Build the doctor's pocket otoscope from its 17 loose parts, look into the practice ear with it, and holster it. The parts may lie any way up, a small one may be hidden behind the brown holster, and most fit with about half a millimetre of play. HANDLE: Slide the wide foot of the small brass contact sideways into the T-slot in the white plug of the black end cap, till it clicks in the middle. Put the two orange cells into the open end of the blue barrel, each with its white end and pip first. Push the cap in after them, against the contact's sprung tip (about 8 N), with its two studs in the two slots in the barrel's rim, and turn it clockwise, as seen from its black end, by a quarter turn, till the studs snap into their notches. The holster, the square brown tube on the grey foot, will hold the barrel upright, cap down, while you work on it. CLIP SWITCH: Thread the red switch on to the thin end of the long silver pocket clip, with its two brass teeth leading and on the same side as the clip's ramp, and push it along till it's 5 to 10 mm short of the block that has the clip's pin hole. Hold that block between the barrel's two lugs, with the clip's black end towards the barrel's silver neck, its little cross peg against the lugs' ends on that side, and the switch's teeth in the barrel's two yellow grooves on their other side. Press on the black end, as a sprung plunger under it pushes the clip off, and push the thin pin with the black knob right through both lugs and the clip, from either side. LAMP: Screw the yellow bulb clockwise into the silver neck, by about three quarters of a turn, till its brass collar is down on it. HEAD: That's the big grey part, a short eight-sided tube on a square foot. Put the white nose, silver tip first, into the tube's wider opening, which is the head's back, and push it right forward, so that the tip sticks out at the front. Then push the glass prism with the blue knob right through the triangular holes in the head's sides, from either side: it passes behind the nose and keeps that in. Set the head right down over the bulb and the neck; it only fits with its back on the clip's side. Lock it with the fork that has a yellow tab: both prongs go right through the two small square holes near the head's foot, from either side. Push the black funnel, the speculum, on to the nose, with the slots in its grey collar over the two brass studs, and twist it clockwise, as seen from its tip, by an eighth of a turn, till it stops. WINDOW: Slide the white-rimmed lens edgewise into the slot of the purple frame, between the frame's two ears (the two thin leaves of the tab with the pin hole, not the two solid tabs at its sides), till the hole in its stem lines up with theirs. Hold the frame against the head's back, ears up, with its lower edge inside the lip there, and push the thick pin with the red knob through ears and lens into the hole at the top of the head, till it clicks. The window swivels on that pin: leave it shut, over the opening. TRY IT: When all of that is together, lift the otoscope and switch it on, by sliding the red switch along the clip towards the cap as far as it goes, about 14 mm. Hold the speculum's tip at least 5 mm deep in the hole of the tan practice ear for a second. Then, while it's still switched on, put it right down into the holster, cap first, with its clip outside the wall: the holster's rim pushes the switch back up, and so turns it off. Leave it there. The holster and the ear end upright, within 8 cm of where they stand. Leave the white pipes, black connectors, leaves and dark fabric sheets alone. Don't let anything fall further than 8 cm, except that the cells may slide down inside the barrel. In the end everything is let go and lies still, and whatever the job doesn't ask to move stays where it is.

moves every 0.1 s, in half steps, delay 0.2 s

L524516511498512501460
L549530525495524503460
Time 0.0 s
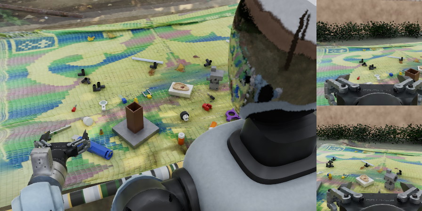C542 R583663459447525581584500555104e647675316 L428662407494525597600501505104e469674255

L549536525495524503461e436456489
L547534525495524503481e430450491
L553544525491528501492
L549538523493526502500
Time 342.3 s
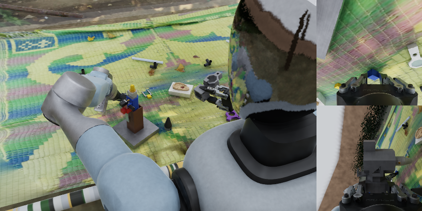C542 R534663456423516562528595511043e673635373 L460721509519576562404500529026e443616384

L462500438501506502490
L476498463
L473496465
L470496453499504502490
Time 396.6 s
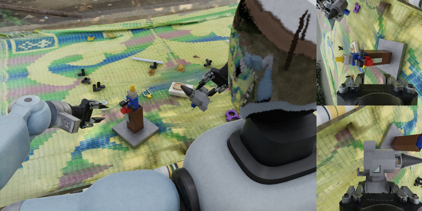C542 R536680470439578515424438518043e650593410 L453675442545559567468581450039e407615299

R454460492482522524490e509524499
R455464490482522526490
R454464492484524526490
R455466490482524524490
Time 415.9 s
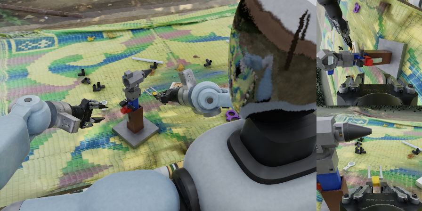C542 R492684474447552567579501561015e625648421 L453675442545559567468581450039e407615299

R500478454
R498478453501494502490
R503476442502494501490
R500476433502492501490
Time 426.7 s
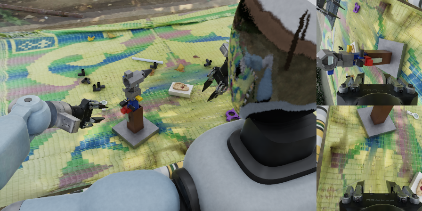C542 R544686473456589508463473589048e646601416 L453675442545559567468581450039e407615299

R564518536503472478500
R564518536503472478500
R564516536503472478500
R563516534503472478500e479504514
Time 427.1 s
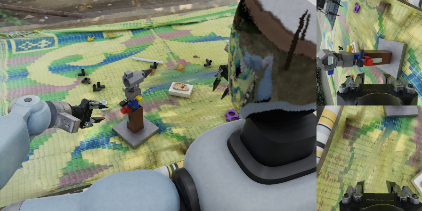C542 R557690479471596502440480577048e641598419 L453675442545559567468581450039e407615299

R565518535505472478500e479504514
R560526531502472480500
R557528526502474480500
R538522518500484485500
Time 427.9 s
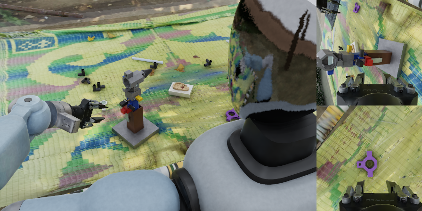C542 R578698490495600500415495552048e633598424 L453675442545559567468581450039e407615299

R506526500e491496503
R503520497e488494505
R502516499499498498500
R499514502
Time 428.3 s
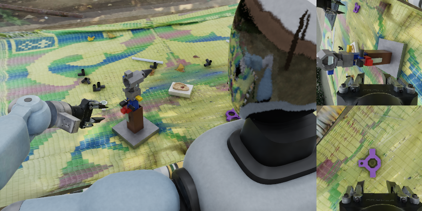C542 R579704491496600500414497551048e632599425 L453675442545559567468581450039e407615299

R502518501501498498500
R506520500
R501512496
R499508496
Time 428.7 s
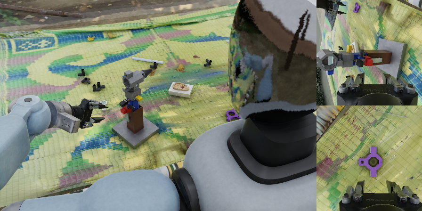C542 R580706492498600501413498550048e630599425 L453675442545559567468581450039e407615299

R499504498
R499504498
R499504498
R499504498
R499504498
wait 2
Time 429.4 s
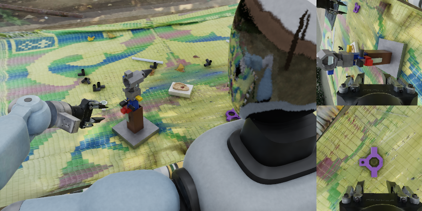C542 R580707491498600501413498549048e630600425 L453675442545559567468581450039e407615299

hold
hold
R499512498500498500486
R499524498502498499486
R502532494501500496490
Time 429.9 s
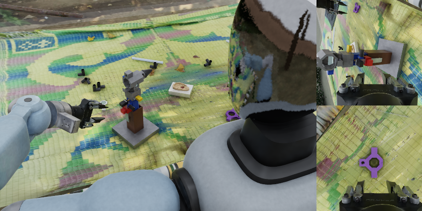C542 R580707491498600501413498549048e630600425 L453675442545559567468581450039e407615299

R500532494501500498500
R501518498
R502516499
R502516501502500499500
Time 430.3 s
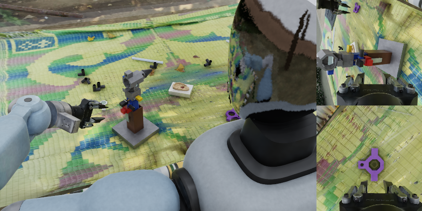C542 R579713491499600502413498549035e629601426 L453675442545559567468581450039e407615299

R502520499
R499510498
R500510500
R499512502
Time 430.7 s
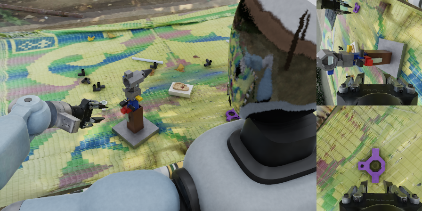C542 R580716490499600503413498548035e629603426 L452675442545559567468581450039e407615299

R502514501
R504514501
R503508503
R503504503
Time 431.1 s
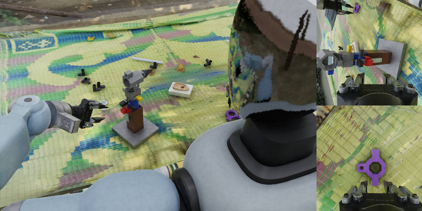C542 R579719490499600503412498548035e629604427 L452675442545559567468581450039e407615299

hold
hold
hold
R500498500502500499465
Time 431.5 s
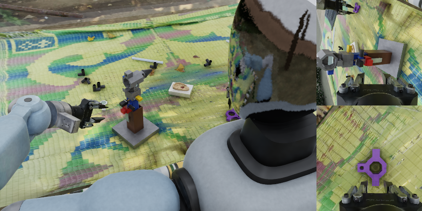C542 R580720490499600503412498548035e628604427 L452675442545559567468581450039e407615299

R500498500502500499465
R498498499500500500477
R501498502500500500486
R501498502500500500486
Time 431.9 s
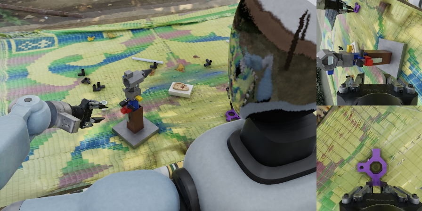C542 R580720490500600503412498548015e628604427 L452675442545559567468581450039e407615299

R500498500500500500486
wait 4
R500486500
R500474500
R499474502500518500490
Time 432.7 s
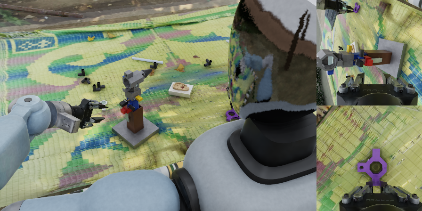C542 R580719490500600503412499548015e629604427 L452675442545559567468581450039e407615299

R498480501499534502490
R498488499501538502490
R499494502502538501490
R497498497500536500490
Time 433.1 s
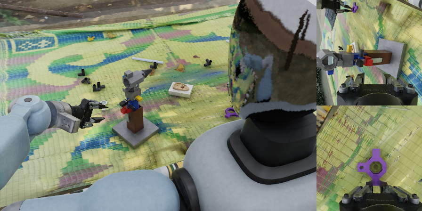C542 R580716490500600503421498562015e629603426 L452675442545559567468581450039e407615299

R495498496500536500490
R499500496498538499490
R497502495498538499490e504516499
R499502498500538500490e506518500
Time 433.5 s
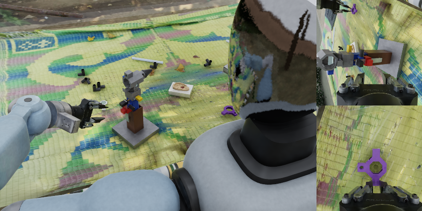C542 R579715489501600503442498581015e630603426 L452675442545559567468581450039e407615299

R497502497499538502490
R499500498499538502490
R498500499500538500490
R498500499500538500490
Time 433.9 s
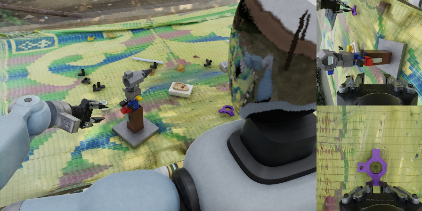C542 R578715488502600502467499594015e630606426 L452675442545559567468581450039e407615299

R496500499502536501490
R496500499502536501490
R497502497499538502490
R497508497499538502490
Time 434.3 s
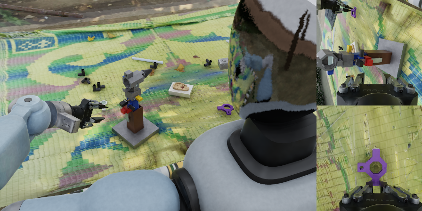C542 R577715488503600502495498600015e629605426 L452675442545559567468581450039e407615299

R507508504501538496490
R520504510502538492490e415406512
R524506511504538493490
R518504510504522495490
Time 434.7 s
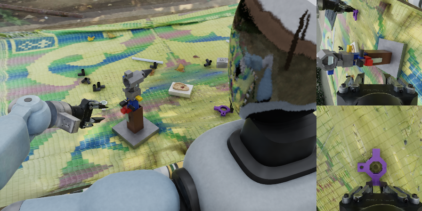C542 R574717486501600499523500597015e621595428 L452675442545559567468581450039e407615299

R511500504
Re485490500
Re487490500
R501498504
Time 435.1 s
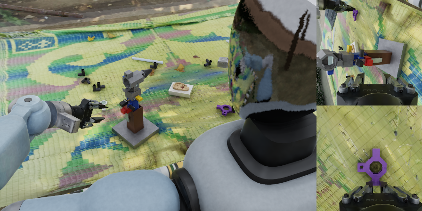C542 R576718487503600500536499593015e614588429 L452675442545559567468581450039e407615299

hold
hold
R499506502
R499512502
R500516500
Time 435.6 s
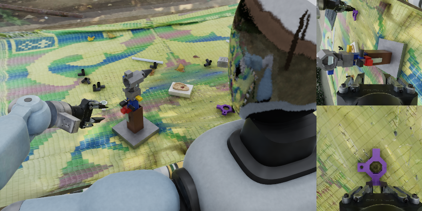C542 R576718487504600501536498593015e612587429 L452675442545559567468581450039e407615299

R498514499e465490504
R496514499e457484504
R500500500500500500490
R500500500
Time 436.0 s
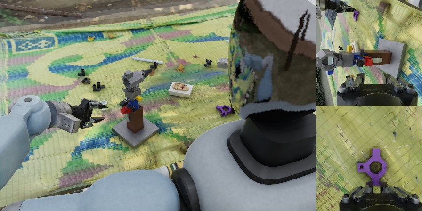C542 R576720488503600501536498593015e609587429 L452675442545559567468581450039e407615299

R500500500
hold
hold
R499500498500500500516
R499500498500500500516
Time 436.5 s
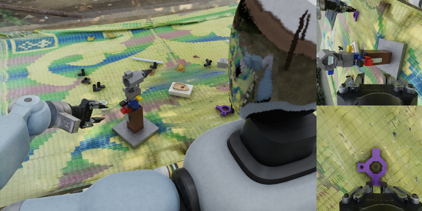C542 R576720488503600501536498593015e607585429 L452675442545559567468581450039e407615299

R500500500500500500513
hold
hold
hold
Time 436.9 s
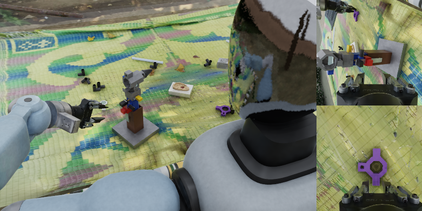C542 R576720488503600501536498593029e607585429 L452675442545559567468581450039e407615299

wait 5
R502488499503500505519 L483508507499490489509
R505476497505500510519 L466518517499478477509
R509468497505500512513e523460480 L455532518496474474507
R506470494504498514500e515458479 L460534515496474474500
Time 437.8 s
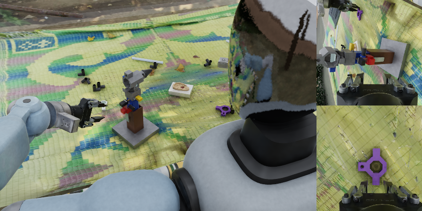C542 R576718488501600502536498593040e609584428 L451675443545556569475583450043e407615299

R512474495507498512500 L465530519496474472500
R512478493507500512500 L469532518496474472500
R511484493504500514500 L471532518497474474500
R508488494504500514500e526484483 L476532518497474474500
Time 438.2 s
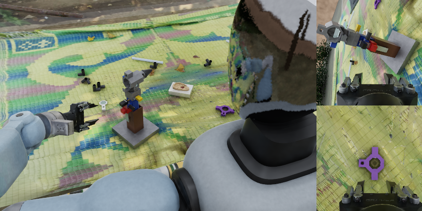C542 R578713488491599506536497593047e615578424 L443679447542548577503584446048e407616300

R510490495506502514500e526484483 L480532519496474474500
R510488495507500512500 L481532519496476474500
R511490493506500514500 L483532522498476472500
R508492494506500514500 L483534522498474472500
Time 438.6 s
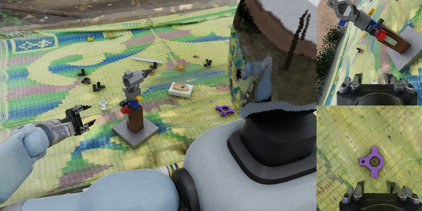C542 R579710487481598510536497593047e622575421 L437684452535542584529580448048e407618302

R510492495504500514500 L488534519496474474500
R507490496506500514500 L492532520496476474500
R508490494506500514500 L495530522498476472500e503530518
R509492492506500514500 L493532523498474472500e502532520
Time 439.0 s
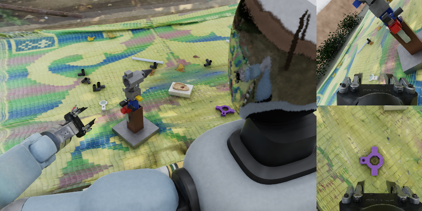C542 R581708486472595513536497593047e629575417 L433689456528537589552572454048e407621305

R507492496506500514500 L495530524498474472500
R507492496506502514500 L499528525497476474500
R507492496505500516500e547518475 L501528525497476474500
R508490494505500516500e546520474 L503528526498476472500
